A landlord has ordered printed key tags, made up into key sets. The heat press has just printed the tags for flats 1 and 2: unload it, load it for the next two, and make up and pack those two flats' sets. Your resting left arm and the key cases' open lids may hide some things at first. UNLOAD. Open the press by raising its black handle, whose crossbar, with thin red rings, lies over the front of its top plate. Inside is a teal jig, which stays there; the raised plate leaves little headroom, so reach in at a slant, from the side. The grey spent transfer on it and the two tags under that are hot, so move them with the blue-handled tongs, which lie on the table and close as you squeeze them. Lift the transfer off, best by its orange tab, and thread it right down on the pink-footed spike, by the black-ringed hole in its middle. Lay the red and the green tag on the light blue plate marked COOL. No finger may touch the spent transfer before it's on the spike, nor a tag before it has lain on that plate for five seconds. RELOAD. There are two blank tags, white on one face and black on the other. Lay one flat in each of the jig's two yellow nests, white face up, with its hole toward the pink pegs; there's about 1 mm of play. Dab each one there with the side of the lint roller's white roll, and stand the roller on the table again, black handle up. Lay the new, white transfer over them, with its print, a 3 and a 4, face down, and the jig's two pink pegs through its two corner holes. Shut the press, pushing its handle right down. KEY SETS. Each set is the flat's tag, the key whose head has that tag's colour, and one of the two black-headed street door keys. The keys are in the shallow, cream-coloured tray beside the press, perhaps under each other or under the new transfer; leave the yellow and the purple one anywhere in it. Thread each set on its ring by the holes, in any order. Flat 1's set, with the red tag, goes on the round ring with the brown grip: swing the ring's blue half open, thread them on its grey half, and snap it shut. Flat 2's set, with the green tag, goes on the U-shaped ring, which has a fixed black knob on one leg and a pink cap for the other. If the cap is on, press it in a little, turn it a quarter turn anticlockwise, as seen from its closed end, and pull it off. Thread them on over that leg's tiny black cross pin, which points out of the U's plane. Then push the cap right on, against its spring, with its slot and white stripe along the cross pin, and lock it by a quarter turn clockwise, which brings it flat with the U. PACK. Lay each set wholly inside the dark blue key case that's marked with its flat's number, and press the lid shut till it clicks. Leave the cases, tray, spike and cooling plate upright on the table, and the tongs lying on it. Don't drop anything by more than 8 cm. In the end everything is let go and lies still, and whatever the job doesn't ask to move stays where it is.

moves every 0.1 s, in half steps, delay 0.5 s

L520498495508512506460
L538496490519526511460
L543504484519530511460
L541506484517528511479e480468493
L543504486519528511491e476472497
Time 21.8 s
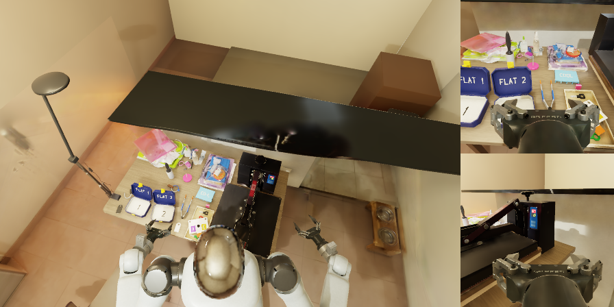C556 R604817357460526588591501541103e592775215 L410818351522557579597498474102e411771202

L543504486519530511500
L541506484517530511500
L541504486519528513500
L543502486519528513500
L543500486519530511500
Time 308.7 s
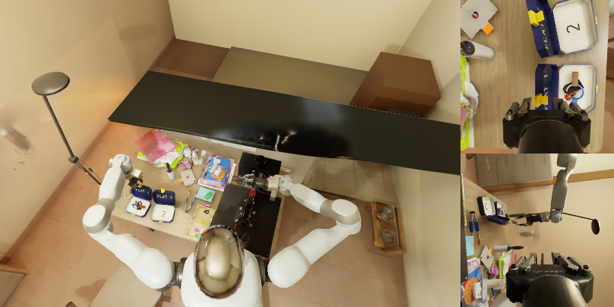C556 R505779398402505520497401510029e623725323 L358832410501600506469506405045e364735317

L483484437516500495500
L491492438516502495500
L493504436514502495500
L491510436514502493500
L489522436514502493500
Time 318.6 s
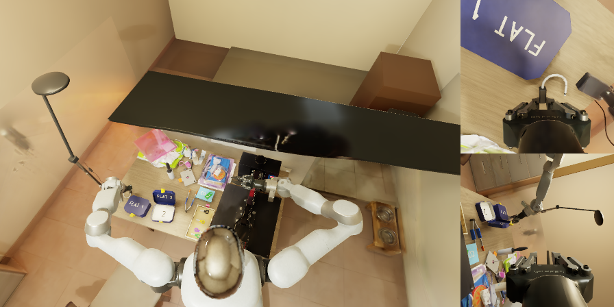C556 R502779396403508522498403523029e624723322 L330857416492592538403501477014e362740313

R487496479478500501500e506500492 L540456500514516491490
R485498477476500501500e506504492 L540460498514514491490
R485496477466502502500 L550458496516516489490
R483498473462498502500 L554456492516518489490
R483498475464498502500 L556458491516518489490
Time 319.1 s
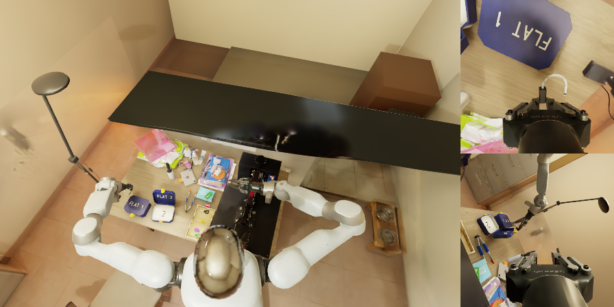C556 R498779391404513523499410545029e624720320 L338844416504589546401510490014e357735303

R483500475464498502500e502508500 L558458491516516489490
R483500475462498502500e504516498 L556460490516516491490
R485498479462498504500 L556460490516516491490
R485498479464498502500 L558460489516516489490
R485500481464498502500 L556460490516516489490
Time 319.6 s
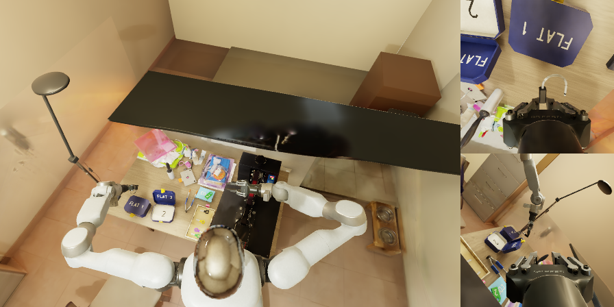C556 R495779386404518519500428569029e624718320 L351835413521581555402520507014e354732292

R487500481464498502500e500518504 L553462488516516491490
R487504483464498502500e500524504 L555464488516516491490
R489500486462498504500 L557464485516516489490
R489504484462498502500 L555466486516516489490
R487504485464498502500 L553468484514516491490
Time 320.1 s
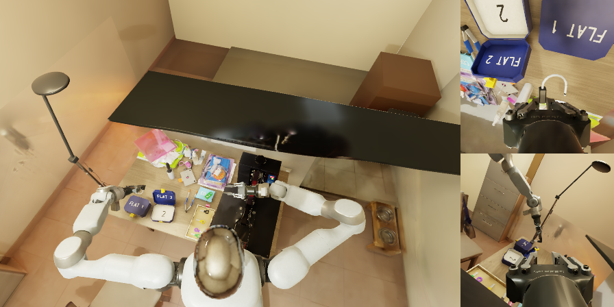C556 R491779380403521511500456590029e623718321 L367826409537571560407528524014e353730283

R492504490480498501500 L553470484514516491490
R498504498e502510500 L555468486516516491490
Re504510496 L555470486516516491490
L555468486516516491490
L555470484514514489490
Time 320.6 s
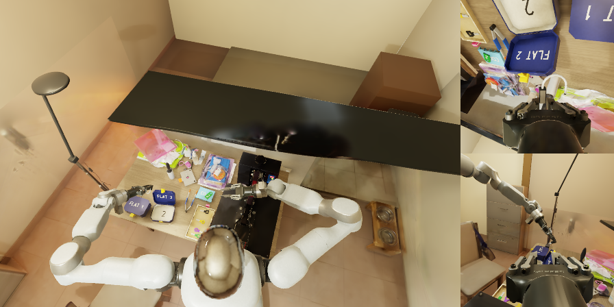C556 R487779375402521501499490600029e622720324 L383818405553558562415533542014e352730278

L555470484514514489490
L555472486516516491490
L557470487516516491490
L561472485514516489490
L561470485514514489490
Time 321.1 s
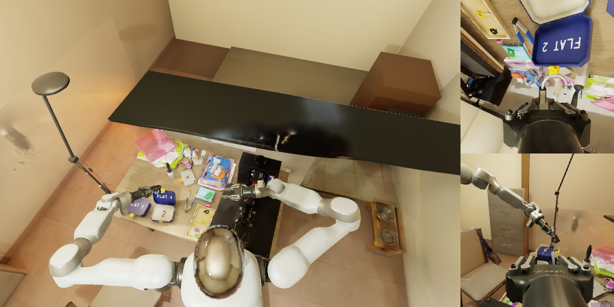C556 R486779374402521499498496600029e621721325 L398810400567545559426534558014e352730277

L559472487514514489490
L561472485516516489490
L561474485516516491490
L559472485516516489490
L561470487516516489490
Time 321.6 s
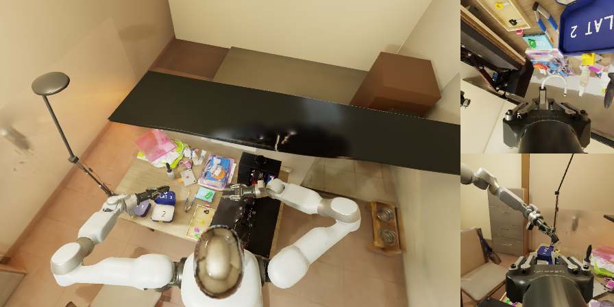C556 R486780374402521499498496600029e622721325 L414803395579530553439532572014e352730278

L559474487514514491490e503520516
L559472485514514489490e503522514
L559470485516514489490
L561470485516516489490
L561468485516516489490
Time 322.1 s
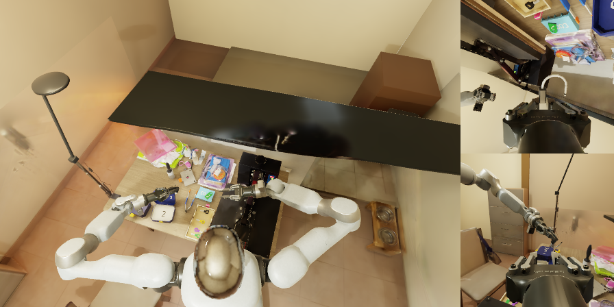C556 R486780374402521499498496600029e622721325 L430796390588515544453527584014e353731283

L559470487516514489490
L559470487516514489490
L561470485516514489490
L559470485516514489490
L559472485516516489490e513536525
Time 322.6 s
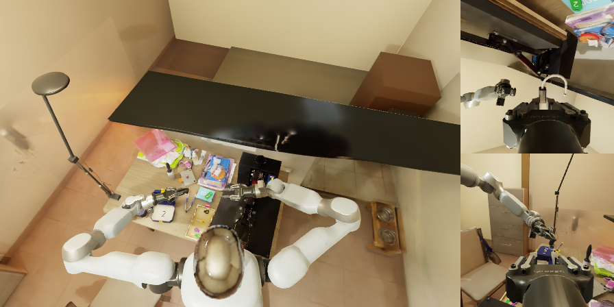C556 R486780374402521499498496600029e622721325 L446790385595502532468521593014e354736289

L559470485516516489490e515542523
L552472490514512491490
L542478492514510493490
L536482494512508493490
L520490501506504498490
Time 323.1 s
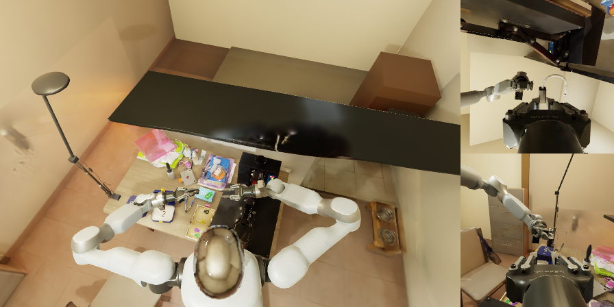C556 R486780374402521499498496600029e622721325 L462783380598489518483511598014e356741298

L514492501506502498490e506524498
L516488499508504498490e508530498
L518488499506504496490
L512490503506502498490
L510494502
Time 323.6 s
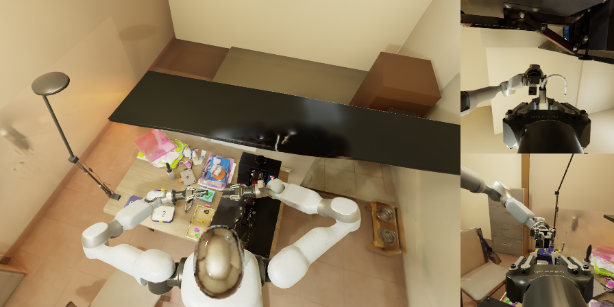C556 R486780374402521499498496600029e622721325 L474778376598481506494503600014e360748304

L508492502504502498490
L510490502506502498490e508526498
L512492503506502498490e510530496
L506494506
L502496506
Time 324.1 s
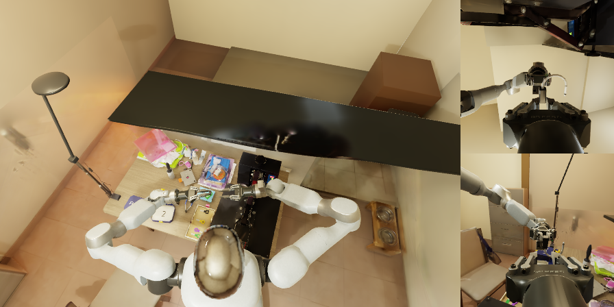C556 R486780374402521499498496600029e622721325 L478776375598478502497499600014e361753304

L498498506
L498498506
L498498506
L498498506
L498498506
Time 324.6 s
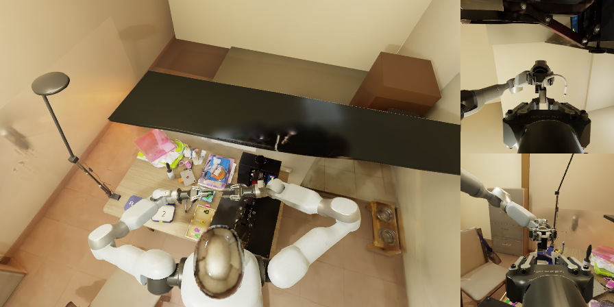C556 R486780374402521499498496600029e622721325 L480775374597476499500497600014e363757304

L498498504
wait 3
R480498503498502496500
R466498504498504494500
R466490496
R472494495498502498500
R472496499
R474494495500500498500
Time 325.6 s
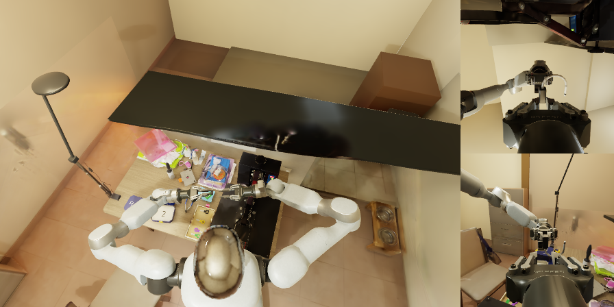C556 R486780375402522500499496600029e621721325 L480775375597477500499496600014e363757304

R480496497
R484494497e496506504
R484498499e496508506
R484502497
R482504497
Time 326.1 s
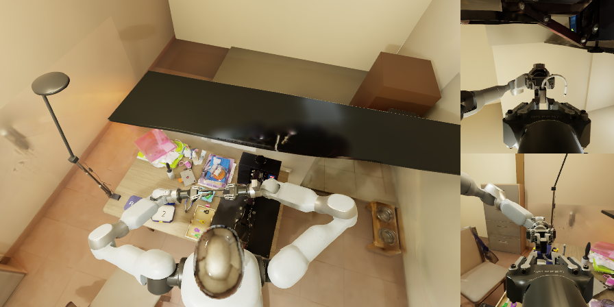C556 R480780375403525502502498600029e619720328 L480775375597477500499496600014e363757304

R488502499
R494500498
hold
R498500500500502500477
R498500500500500500477
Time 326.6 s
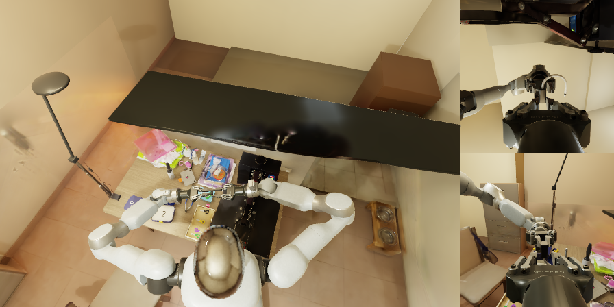C556 R476780375403526502502498600029e617721330 L480775375597477500499496600014e363757304

R498500496500498500486
R500500498500500500494
R500498498500500500494
R500498498500500500493
hold
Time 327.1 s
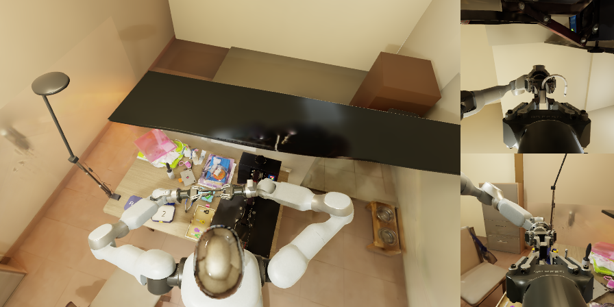C556 R475780376403526503502497600017e617721331 L480775375597477500499496600014e363757304

hold
hold
hold
L500500500500500500514
L500500500500500500514
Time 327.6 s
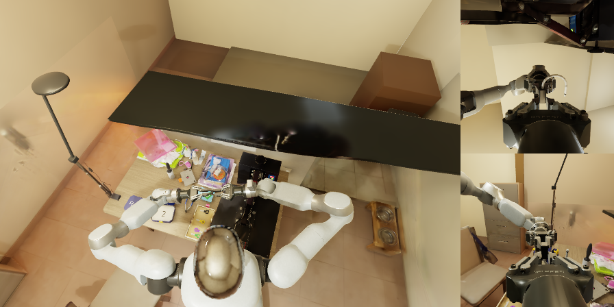C556 R475780375403526503502497600014e616721331 L480775375597477500499496600014e363757304

L500500500500500500511
hold
hold
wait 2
L474508499
L448514500
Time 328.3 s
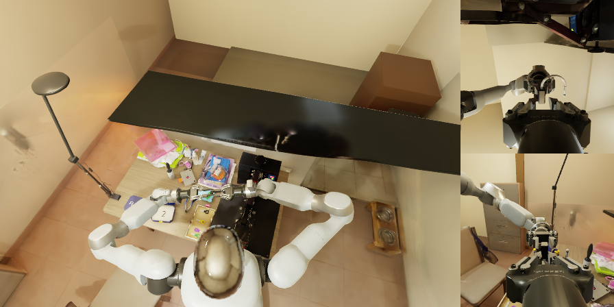C556 R475780375403526502502498600014e617721331 L480775375597477500499496600026e363756304

L440532511496494506500
L449540514493490512500e488498466
R503516476496500492490 L469552517489486521517e486496463
R508530452491500484490 L485560523487482525517
R507534434491500480490 L495558516487482527512
R507534434491500480490 L497560514487484527500
R507532432491498482490e515504481 L497558514487484527500
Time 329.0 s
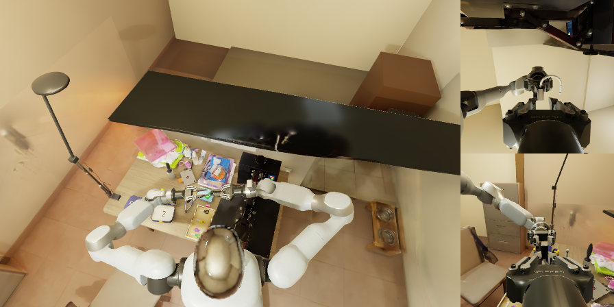C556 R475780375403526502502498600014e617721331 L471778375598479502498497600026e361755301

R507534434491498482490e513510483 L497558516487482527500
R505532434491500482490 L495556514487484525500
R505534434491500482490 L497558514487484525500
R505534432489498482490 L495558516487482527500
R505534434489498482490 L497558514487484527500
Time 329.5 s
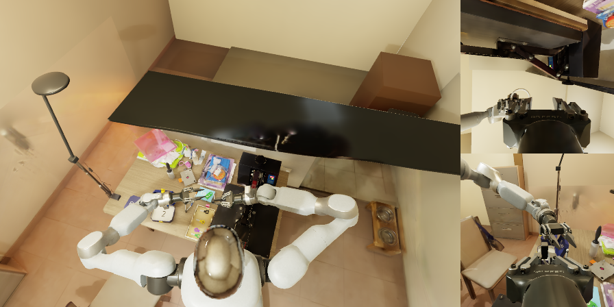C556 R477787365408538502503503600014e619718328 L467793381598501518482506598042e358751295

R505534434491498482490e500510502 L499556514489484527500e502508494
R505534432491498480490e498514504 L497556514489482525500e502514498
R500518456494498490490 L501556514487484525500
R497502480 L501558514487484525500
R498500494 L501554518489484525500
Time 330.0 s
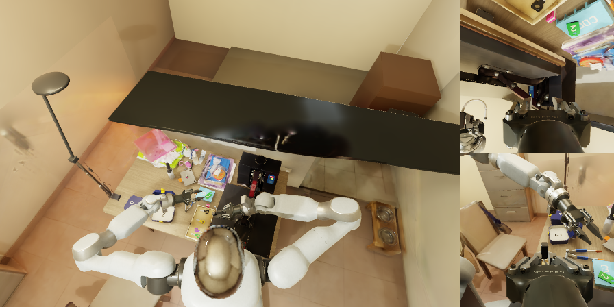C556 R479796350416554498505511599014e621718325 L465809387590528533463511592042e356747292

R498500496 L501558514487484527500
L504530508493490514500
L506526504494492510500
L496540510491490516500
L504536506491492514500
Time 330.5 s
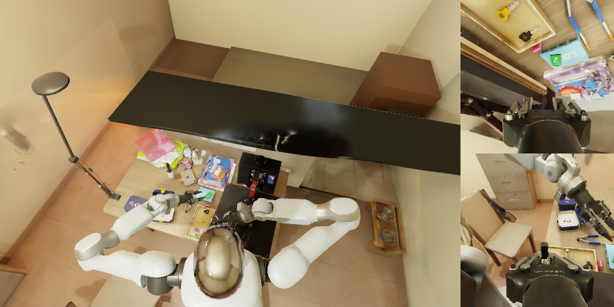C556 R481803339422563494506516598014e621720326 L462827394571556543443509582042e357750293

L502518506496494508500
L500518504496494508500
L500520504496494508500
L504516504496496506500
L500516502496496506500
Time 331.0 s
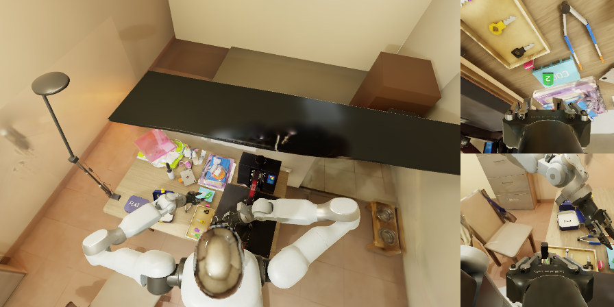C556 R481803339422563494506516598014e621720326 L461838397556570545434505575042e360755298

L500514504496496506500
L500514502496496504500
L500512502496496504500
L498514502496496506500
L502508502e503492516
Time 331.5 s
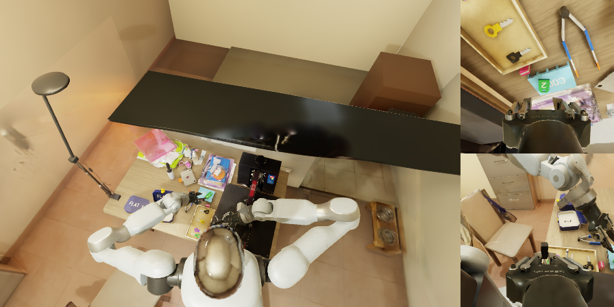C556 R480803339422563494506516598014e621720326 L461842398548575546429502571042e362758302

Le499486512
hold
L496502500
hold
hold
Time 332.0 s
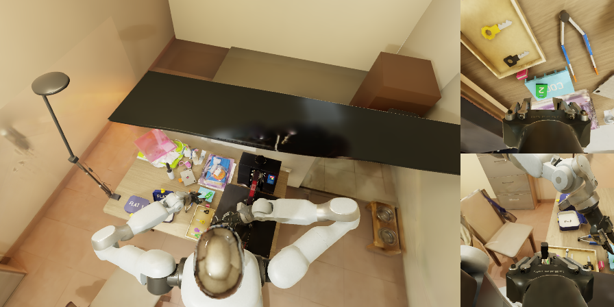C556 R480803339422563494506516598014e621720326 L460845399542579545427500568043e364760304

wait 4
L508518508
L517534515
L521542517
L517538515
L513530511
L512522507e511500522
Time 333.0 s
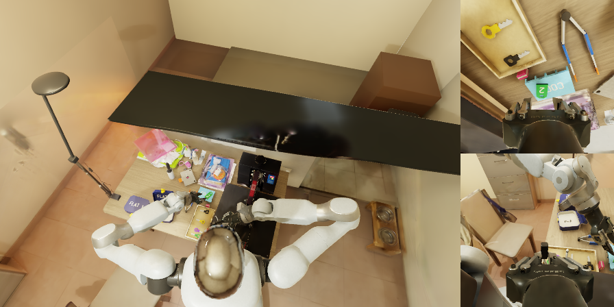C556 R480803339422563494506516598014e621720326 L461846400542579545427500568043e365759306

L510520506e509496520
L508514508
L508512506
L508508504
L508508504
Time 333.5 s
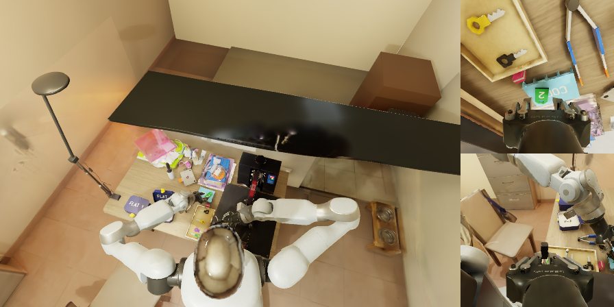C556 R480803339422563494506516598014e621720326 L464854403542579545427500568043e369764311

L508512504
L508514502
L506510500e505494512
L504508496e502492510
L502508494498502502475
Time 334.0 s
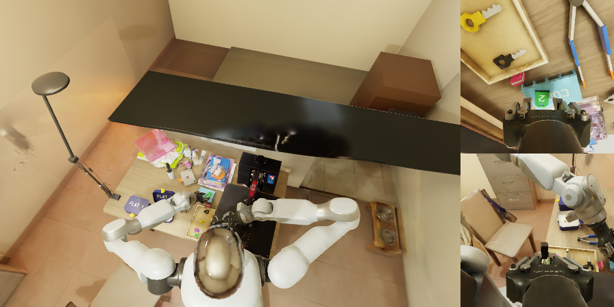C556 R480803339422563494506516598014e621720326 L465857405542579545427500568043e370764314

L502508494498502502475
L500508494500500502482
L498508494500500502489
L500508492498502502489
L500508494498502500489
